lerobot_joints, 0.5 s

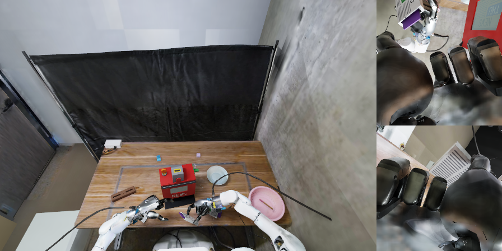R joints -53 -69 -22 -125 25 -8 46, 287 -65 162, -68 64 -35, -69 -41 59, 64, tips -3 -121 247, -4 -201 248, 13 -140 144, 30 -147 140, 45 -146 122. L joints 79 47 -1 -109 11 -57 -12, 313 73 257, -14 -89 -44, 83 -35 44, 85, tips -52 111 240, -53 209 241, -17 145 148, 0 151 137, 18 158 128. Camera -85 -9 1340, 71 -4 -71, -5 -100 1
{"right_j1.pos": -52.7, "right_j2.pos": -69.2, "right_j3.pos": -21.8, "right_j4.pos": -124.6, "right_j5.pos": 24.8, "right_j6.pos": -7.6, "right_j7.pos": 46.1, "right_grip.pos": 68, "right_thumb_x.pos": -3.2, "right_thumb_y.pos": -121.3, "right_thumb_z.pos": 247.0, "right_index_x.pos": -4.0, "right_index_y.pos": -201.0, "right_index_z.pos": 247.8, "right_middle_x.pos": 12.8, "right_middle_y.pos": -139.7, "right_middle_z.pos": 144.1, "right_ring_x.pos": 29.6, "right_ring_y.pos": -147.0, "right_ring_z.pos": 139.6, "right_little_x.pos": 45.1, "right_little_y.pos": -146.1, "right_little_z.pos": 122.3, "left_j1.pos": 79.4, "left_j2.pos": 46.5, "left_j3.pos": -0.9, "left_j4.pos": -109.1, "left_j5.pos": 10.9, "left_j6.pos": -56.9, "left_j7.pos": -12.5, "left_grip.pos": 89, "left_thumb_x.pos": -51.8, "left_thumb_y.pos": 111.1, "left_thumb_z.pos": 240.3, "left_index_x.pos": -53.2, "left_index_y.pos": 209.4, "left_index_z.pos": 241.1, "left_middle_x.pos": -16.7, "left_middle_y.pos": 144.8, "left_middle_z.pos": 148.4, "left_ring_x.pos": -0.1, "left_ring_y.pos": 151.2, "left_ring_z.pos": 137.5, "left_little_x.pos": 18.2, "left_little_y.pos": 158.1, "left_little_z.pos": 127.8}

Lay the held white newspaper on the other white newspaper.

{"right_j1.pos": -72.3, "right_j2.pos": -66.1, "right_j3.pos": -10.3, "right_j4.pos": -116.3, "right_j5.pos": 30.3, "right_j6.pos": 9.9, "right_j7.pos": 34.8, "right_grip.pos": 22, "right_thumb_x.pos": -3.4, "right_thumb_y.pos": -120.9, "right_thumb_z.pos": 247.1, "right_index_x.pos": -3.7, "right_index_y.pos": -200.3, "right_index_z.pos": 247.8, "right_middle_x.pos": 12.8, "right_middle_y.pos": -139.7, "right_middle_z.pos": 144.1, "right_ring_x.pos": 29.5, "right_ring_y.pos": -147.0, "right_ring_z.pos": 139.6, "right_little_x.pos": 45.1, "right_little_y.pos": -146.1, "right_little_z.pos": 122.3, "left_j1.pos": 89.1, "left_j2.pos": 51.4, "left_j3.pos": -4.0, "left_j4.pos": -124.1, "left_j5.pos": 1.4, "left_j6.pos": -35.5, "left_j7.pos": -16.5, "left_grip.pos": 92, "left_thumb_x.pos": -51.7, "left_thumb_y.pos": 111.5, "left_thumb_z.pos": 240.4, "left_index_x.pos": -53.0, "left_index_y.pos": 209.0, "left_index_z.pos": 241.2, "left_middle_x.pos": -16.6, "left_middle_y.pos": 144.8, "left_middle_z.pos": 148.4, "left_ring_x.pos": -0.1, "left_ring_y.pos": 151.2, "left_ring_z.pos": 137.5, "left_little_x.pos": 18.1, "left_little_y.pos": 158.1, "left_little_z.pos": 127.8}
